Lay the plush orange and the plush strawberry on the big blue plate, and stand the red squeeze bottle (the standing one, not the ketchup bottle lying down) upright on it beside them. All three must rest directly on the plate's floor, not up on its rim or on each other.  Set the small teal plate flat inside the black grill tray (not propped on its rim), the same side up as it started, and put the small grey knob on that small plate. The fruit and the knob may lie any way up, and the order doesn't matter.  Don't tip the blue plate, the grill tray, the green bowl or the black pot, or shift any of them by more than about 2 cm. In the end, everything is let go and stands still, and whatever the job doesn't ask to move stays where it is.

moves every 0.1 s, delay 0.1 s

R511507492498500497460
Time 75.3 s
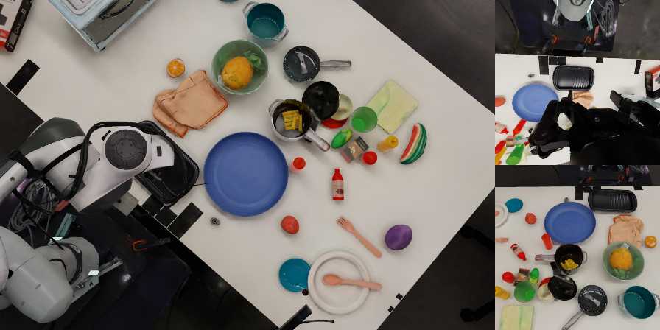C583 R433784285479597508425479563088e363693198

R522514484496500495460
R523514484496500494460
R529518480495500493460
R534520478495500492460
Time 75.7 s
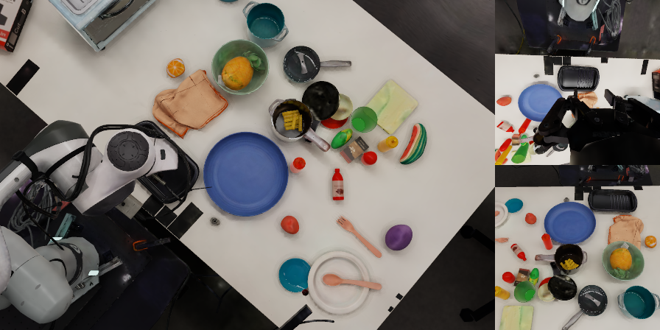C583 R437787282482598505425483564062e363693198

R539522474494499491460
R531518479495499493466
R531518479495499493475
R534519478495499492484
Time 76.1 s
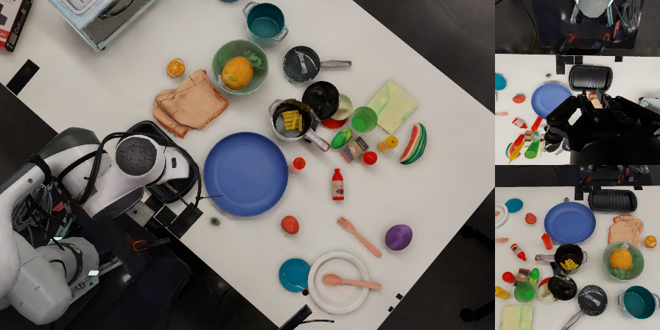C583 R446792276489599499424492565026e364692201

R538521474494499491493
R531517479495499493500
R531518478495499493500
R534519478495498492500
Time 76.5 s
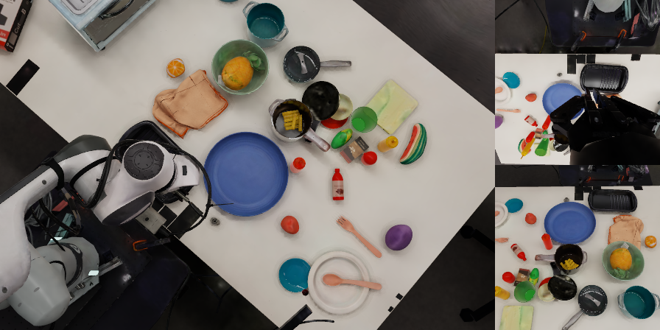C583 R455798269497600494424501565015e366691204

R538522474494498491500
R530518479495499493500
R531518478495499493500
R534519478494499492500
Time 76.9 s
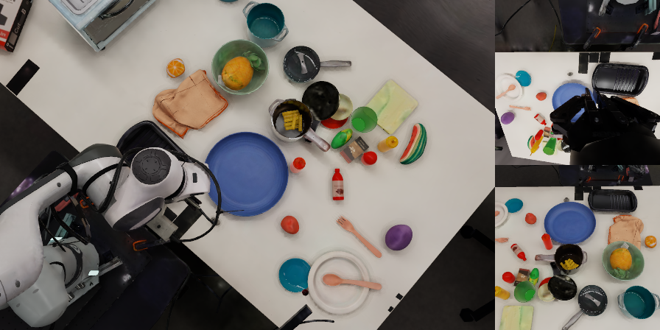C583 R463803263504599489424510564015e369690208

R538521474494500491500
R530517480495500493500
R530519479495501493500
R533519479495501492500
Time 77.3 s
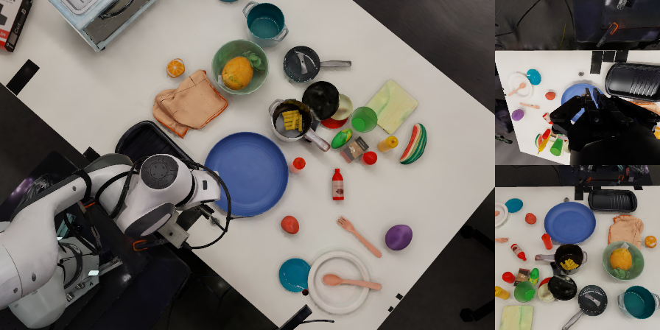C583 R472808257511598484424519562015e374690212

R537521475494501491500
R530518480495501493500
R531519480495501493500
R534519479495501491500
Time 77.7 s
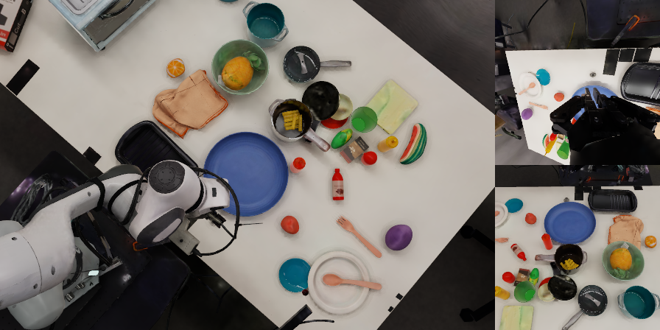C583 R480814250518596478426528561015e379689216

R540520476494501490500
R533516481495501493500
R535517482495501493500
R539517481495501492500
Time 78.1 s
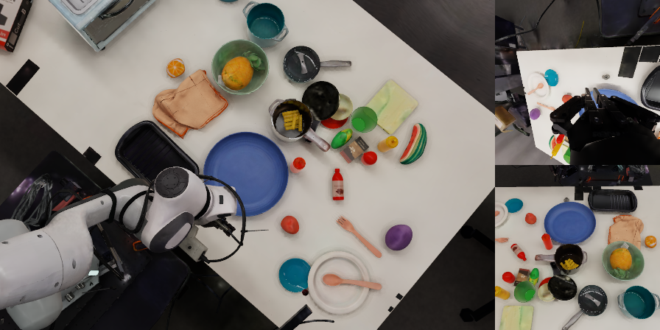C583 R488819243525593473428537559015e386690219

R543520478494501490500
R536517482496501492500
R537519482496501493500
R539519481496500492500
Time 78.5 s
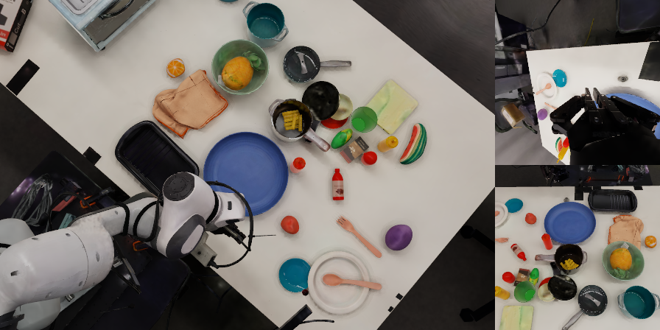C583 R496824237532589467432546557015e395691222

R544520478495500491500
R536517483496500492500
R537519483497500493500
R540520482497500493500
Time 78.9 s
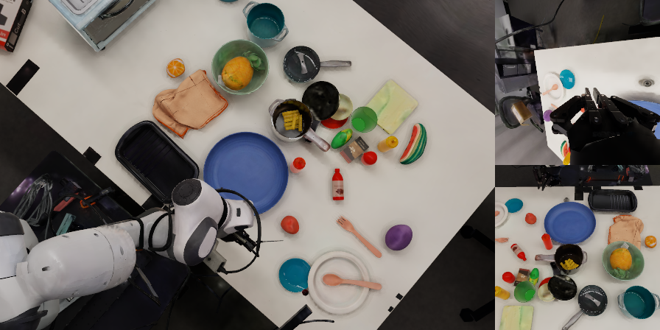C583 R505829231538584463435553554015e404694225

R544522479497500493500
R537519483498500494500
R536520484498500494500
R534519486497500494500
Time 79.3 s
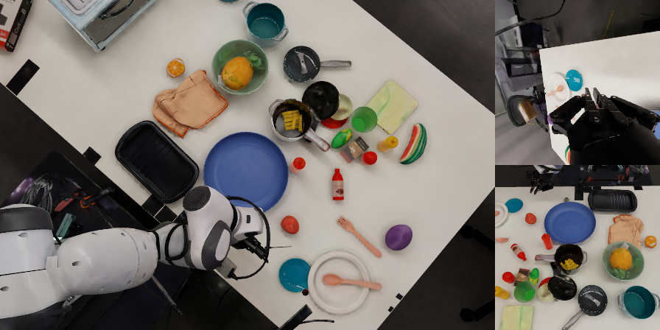C583 R513834225542581459438559552015e412697227

R533518486497500494500
R531516488498500494500
R527514490499500495500
R523512493499500495500
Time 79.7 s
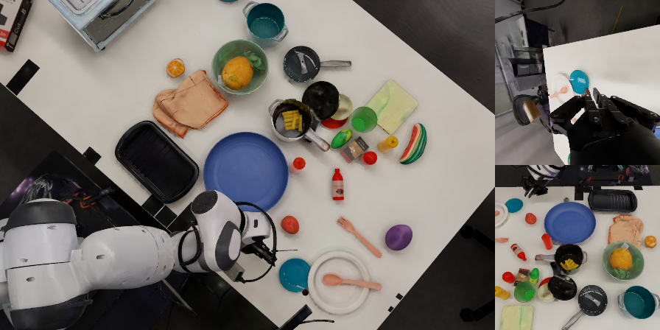C583 R519839221546577456441564550015e419702229

R519511495499499495500
R516510497499499495500
R515509497499499495500
R514508497499500495500
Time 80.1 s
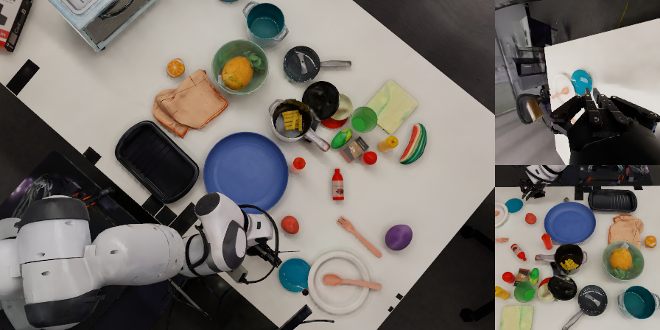C583 R523842218549574455443567548015e423705231

R514508497498500495500
R514507497498500496500
R512504497498500496500
R511501498498500497500
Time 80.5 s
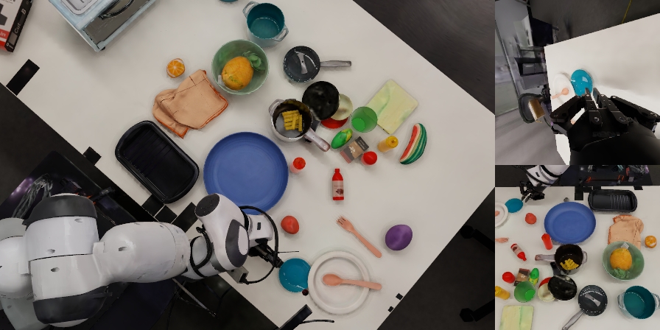C583 R525845217551573454445569547015e426707232

R510499499499500497500
R509498500
R508498500
R508498500
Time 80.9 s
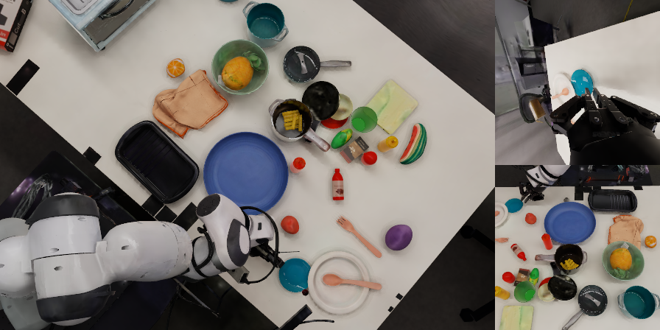C583 R525846217552572454446569547015e427708232

R507499500
R505500500
R502500500
hold
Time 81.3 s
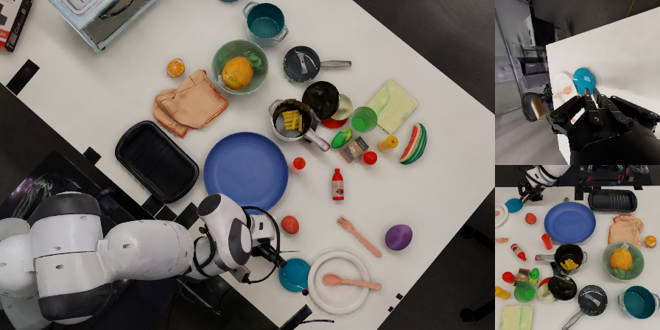C583 R527845217553571453447571547015e427708233

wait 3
R500505500
R501511500
R502516499
R503520499
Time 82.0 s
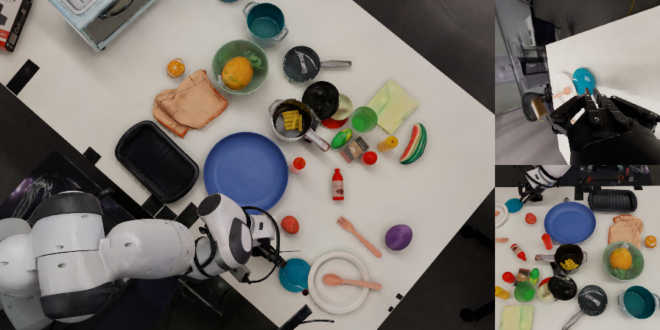C583 R527847217553571453447571547015e428709233

R503519500
R502518501
R502516501
R502515502
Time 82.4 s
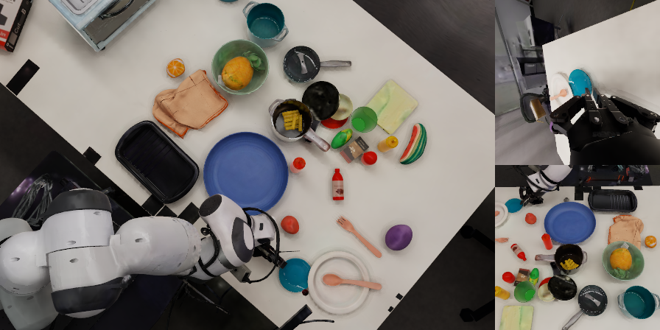C583 R528852216553570453447571546015e431712235

R504511501
R506507499
R500500500500500500500
hold
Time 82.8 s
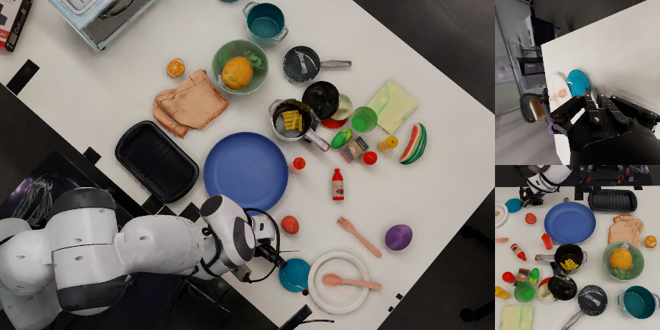C583 R528853216553570452447572546015e433713235

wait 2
R500501499
R502503497
R504503496
R506504494
R506504496
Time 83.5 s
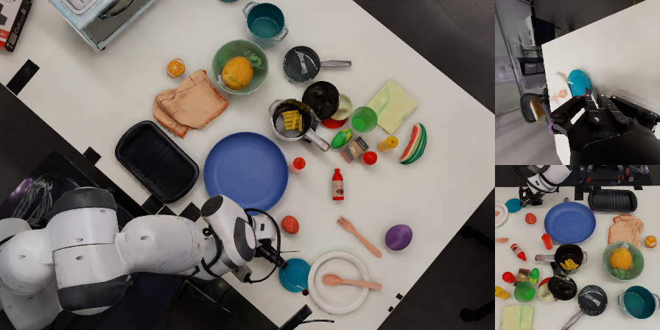C583 R529853216553570452447572546015e433714235

R507504495502500501500
R508505495
R507505496
R505505498502499502500
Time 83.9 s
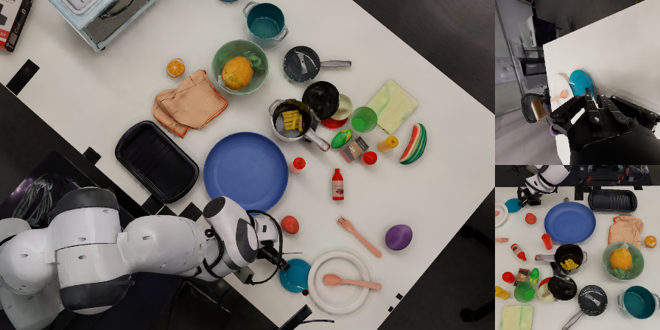C583 R530853214554569451448572545015e434714235

R503505499502499502500
R501505500502499502500
R501505500502499502500
R501505500502499502500
R500505500502499502500
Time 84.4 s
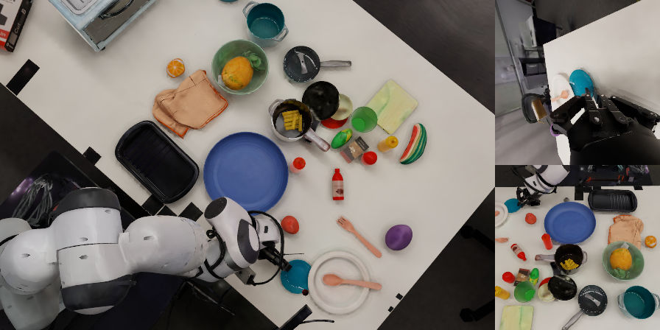C583 R531853214554569452448572546015e434715235

R500505499502499502500
R499505500
R498505500
R498505500
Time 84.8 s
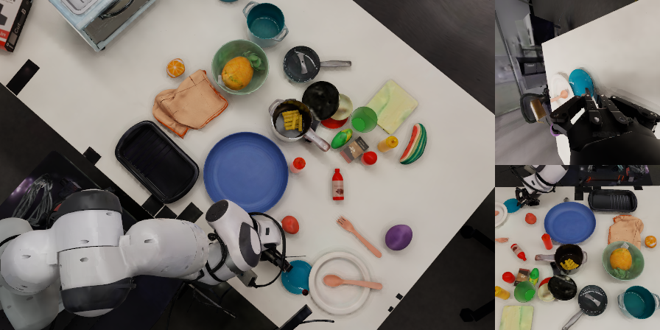C583 R532853214554570453448571547015e434715234

R497505501
R497505500
R497505500500500501485
R497505500500500501485
R498504500500500501488
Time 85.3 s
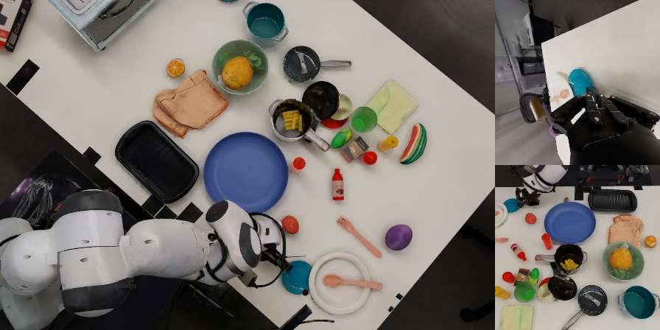C583 R532854214553571454447571547009e435715234

R499502500500500501495
R499501500500500501495
R499501501500500501495
R499501501
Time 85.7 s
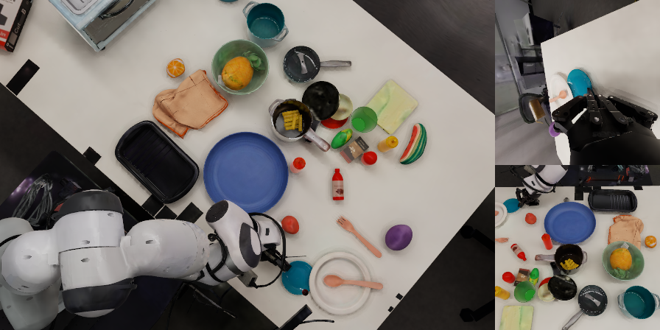C583 R532854213553571454447571546005e435715234

R499501501
R499501501
R499501501
R499501501
R499501501
R499501501
R499501501
R499501501
R499501501
R499501501
R499501501
R495499504
R491497506
R486496511
R481496515
R475495519
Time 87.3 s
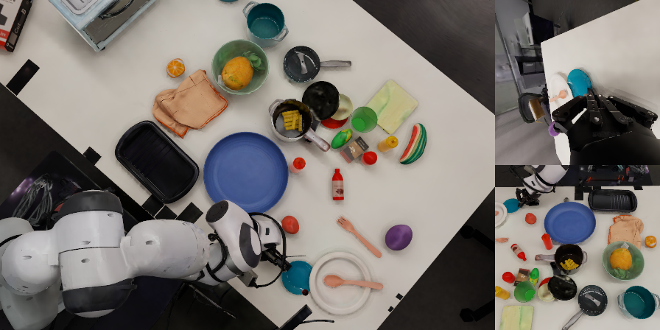C583 R532854214553571454446571546005e435715234

R470494521
R466481522
R464468521
R457454525499503499495
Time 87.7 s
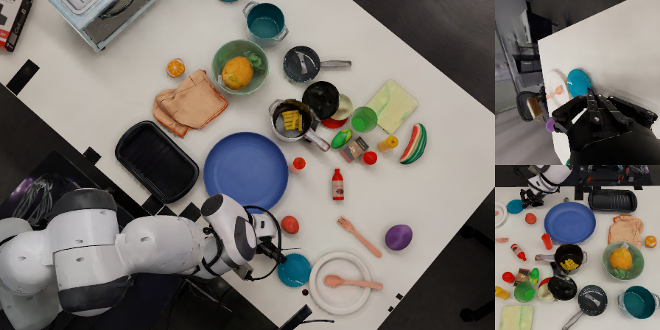C583 R528854219553572455445570546005e433714235

R452441528498503498495
R449443529497502498495
R447451528497502498496
R446460524497502499496
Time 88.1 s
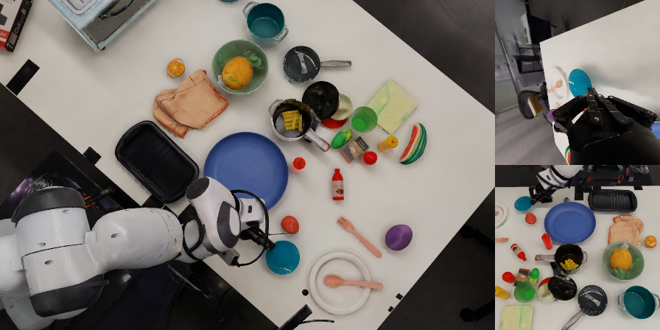C583 R518844230552573455445569548005e422705235

R458471513497502499496
R459477512498502499496
R458481514498503498496
R454482519498503498496
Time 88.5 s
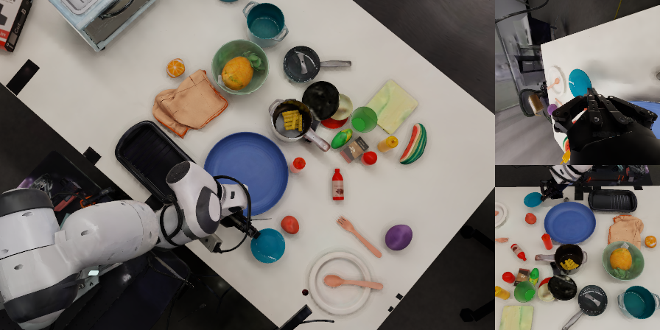C583 R508839238552573455445568548005e413699234

R462483514498502498496
R461484515498503497496
R460485515498503497496
R455486519498504497496
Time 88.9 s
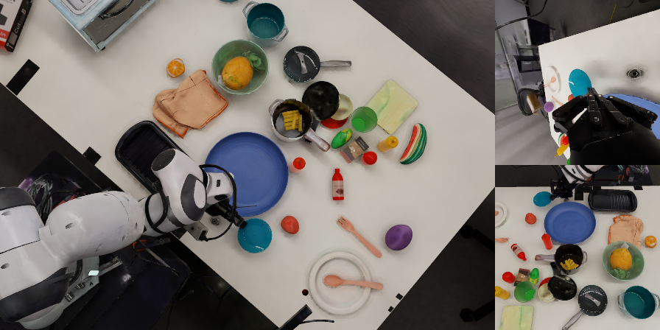C583 R499839245551573455444568547005e408697235

R464486513499503497496
R463485514499503496496
R461485514499504496496
R457486518499504496496
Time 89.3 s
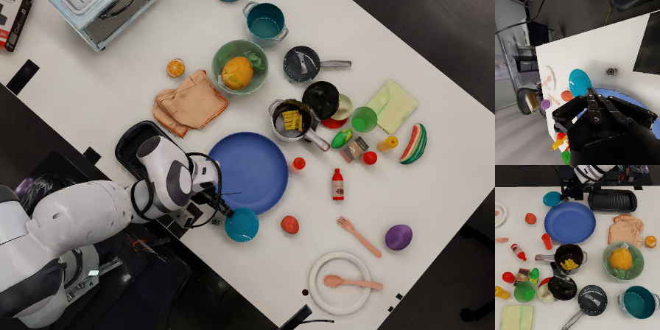C583 R490839252551574455443568547005e405696236

R465486512498504496496
R464486512498503496496
R462487512498503497496
R458487516499504497496
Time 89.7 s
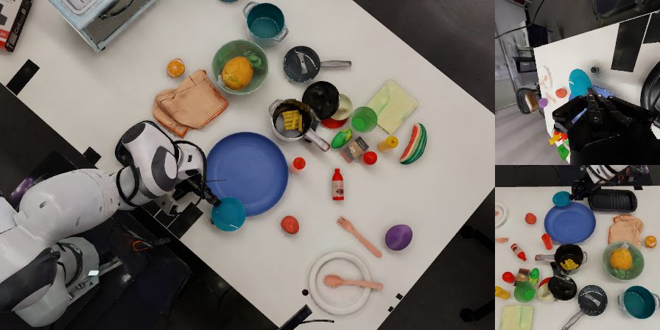C583 R480839260550574455444568548005e401695238

R466486510499503496496
R466486511499503496496
R464486511498503496496
R459487515498504496496
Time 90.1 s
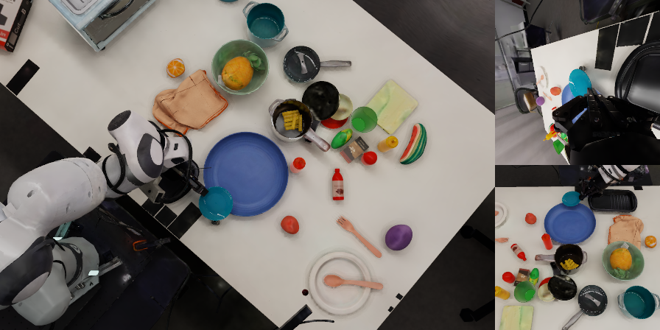C583 R471839268549574455444567548004e399695240

R467486509498503496496
R467486510498503495496
R466487511499503495496
R462487515499504496496
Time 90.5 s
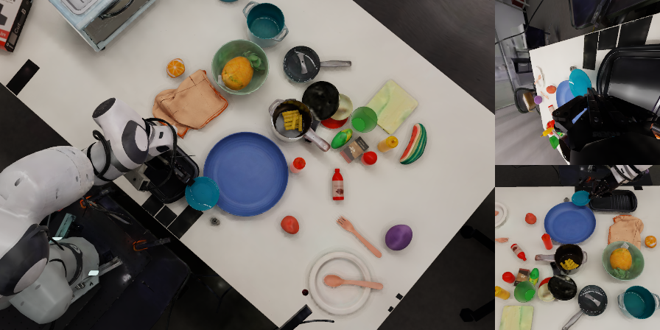C583 R461840275549574454444567548004e396695242

R471487509498503496496
R471487511498503495496
R471489513498503495496
R466491518498504495496
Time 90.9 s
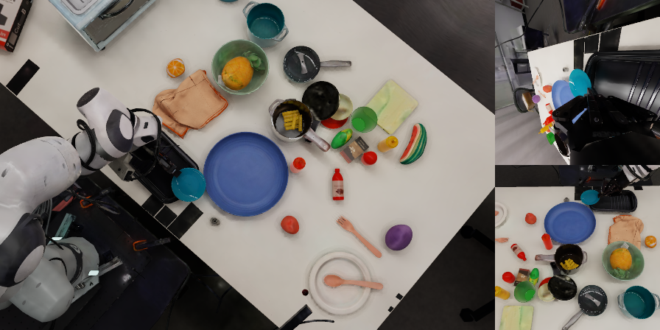C583 R452839281549575454444567549004e394695244

R474491512498503496496
R475496512498503496496
R478499509498504496496
R479501509497504496496
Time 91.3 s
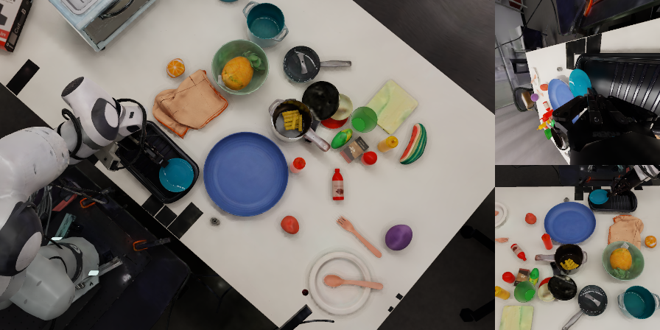C583 R443840288549575455444566550004e392696246

R480501508497504496496
R485500505497504496496
R490501501497504495496
R494501497497503495496
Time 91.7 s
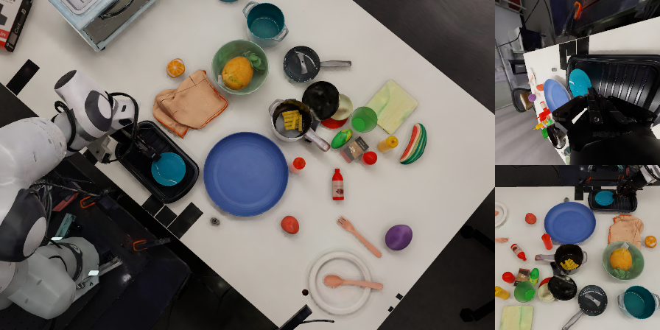C583 R437842293548575455444566550004e392697250

R496502495497503495496
R498501494497503495496
R499501495498503495496
R499500496498502495496
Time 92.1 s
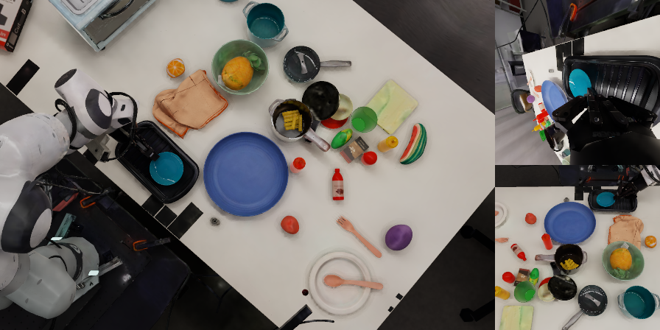C583 R436845293547575454444566550004e394699253

R500499496498502495496
R500497496498501495496
R501494496498501495496
R502493496499501494496
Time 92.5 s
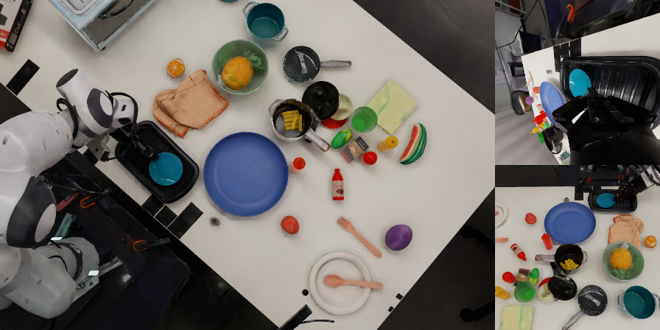C583 R435848293546575453444566550004e395700255

R502491496499501494496
R502491495499501494496
R503491495499501495496
R503491495498500495496
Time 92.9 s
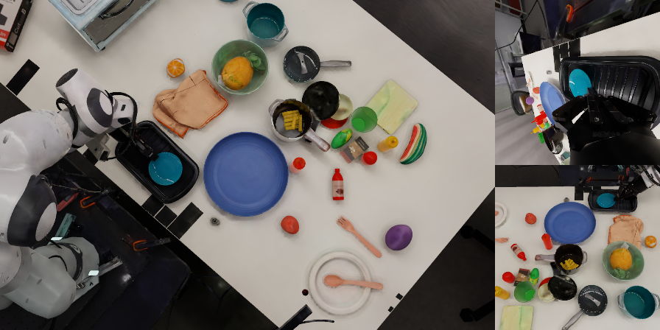C583 R435848293547575452445567551004e395700255

R504492496499500496496
R503494497
R503495498
R502496498
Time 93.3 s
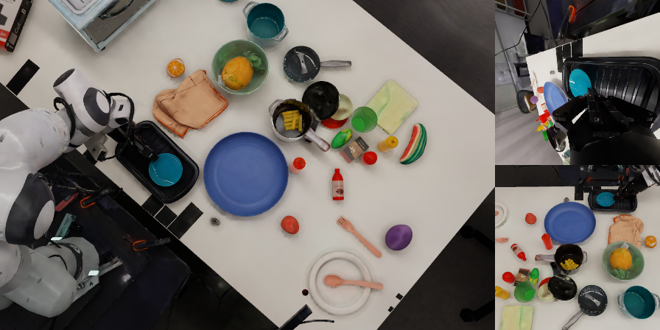C583 R435847293549572451448569550004e394700256

R501497498
R499499498
R498500498
R498501497
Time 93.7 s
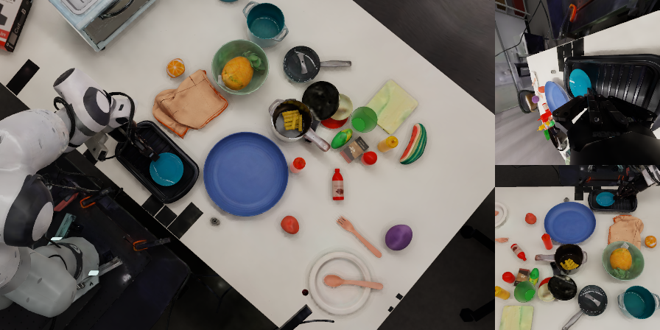C583 R436845293550572452449569551004e394700255

R498501498
hold
hold
hold
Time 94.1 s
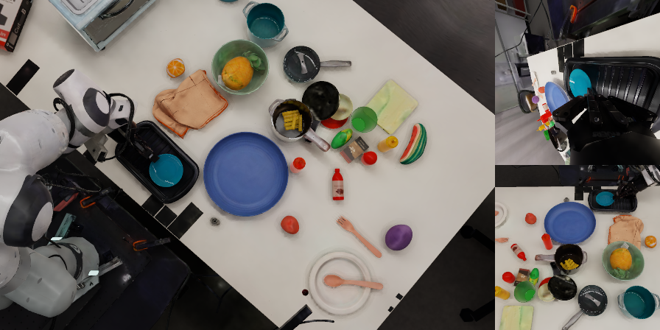C583 R436846292550572451449570550004e394700255

hold
R501504500
R502508499
R503511499
R504513499
R504516500
R504518500
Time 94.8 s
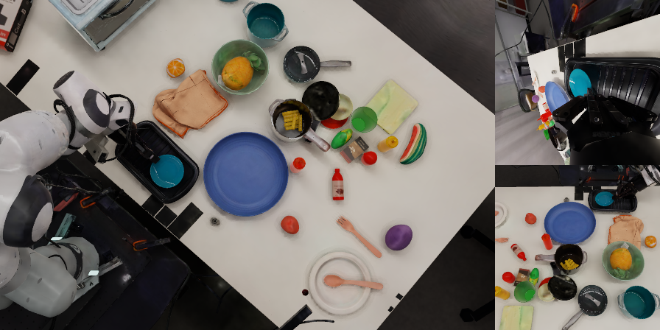C583 R436846291551571452448570549004e394700255

R503518500
R502516501
R501513502
R501511503
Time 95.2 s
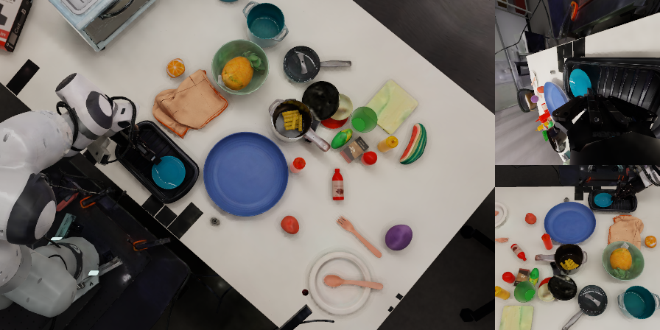C583 R437848290551571452448570549004e395701256

R501510504
R502510504
R502509503
R502507503
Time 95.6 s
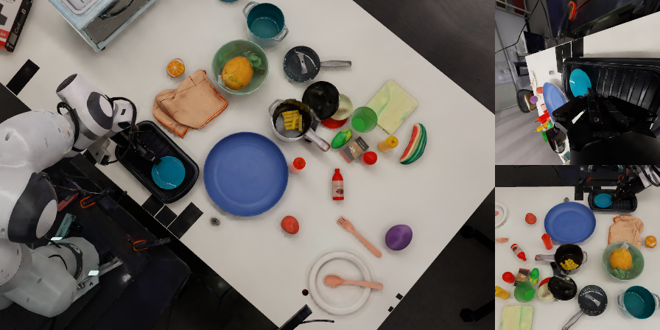C583 R437849290550572452448570549004e395701257

R502504503
R502501503
R501500502
hold
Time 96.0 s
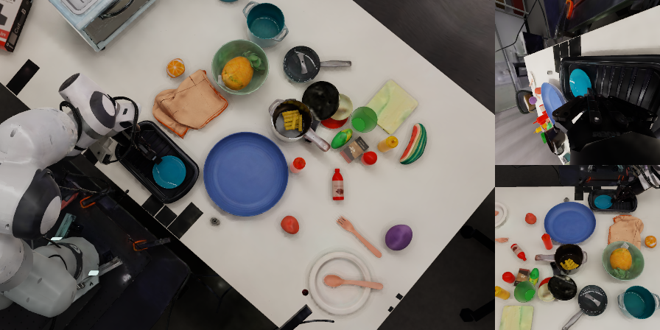C583 R437851291550572452448569550004e396702258

hold
hold
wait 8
R499499499499500500514
R499498499499500500512
